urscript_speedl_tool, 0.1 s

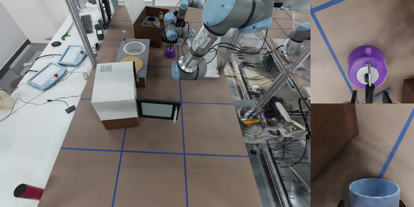R 238 976 1650, -9 98 16, 89 1 46, 87. L 141 893 1304, 13 94 31, -93 0 37, 46. Camera 1014, 0 82 58, 100 0 0

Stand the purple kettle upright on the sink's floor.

speedl(in_tool([0.007, 0.009, -0.008, -0.01, 0.01, 0.00]), a=5) # right
rq_move(0) # right
speedl(in_tool([0.000, 0.000, 0.000, 0.00, 0.00, 0.00]), a=5) # left
rq_move(119) # left
